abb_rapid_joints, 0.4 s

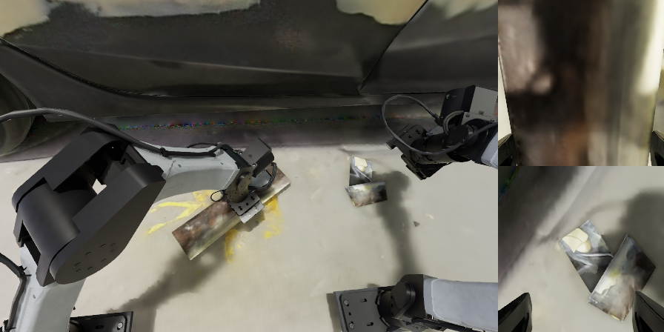R joints -19 86 49 -23 2 35, 328 -431 188, 44 -19 -88, -76 -60 -25, 67. L joints -50 133 84 -34 0 6, 280 -22 46, 7 -10 -99, -82 -57 -1, 88. Camera 57 2 670, 47 -8 -88, -8 -100 5
T_ROB_R: MoveAbsJ [-19.3,86.5,48.5,-23.5,2.1,35.3], vmax, fine, tool0;
T_ROB_R: g_MoveTo 66.7;
T_ROB_L: MoveAbsJ [-49.9,133.1,83.7,-33.7,0.3,5.6], vmax, fine, tool0;
T_ROB_L: g_MoveTo 88.3;

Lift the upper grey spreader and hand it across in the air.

T_ROB_R: MoveAbsJ [-22.9,102.1,57.5,-33.6,0.8,48.1], vmax, fine, tool0;
T_ROB_R: g_MoveTo 85.8;
T_ROB_L: MoveAbsJ [-45.5,133.1,84.7,-34.6,4.8,33.8], vmax, fine, tool0;
T_ROB_L: g_MoveTo 83.6;
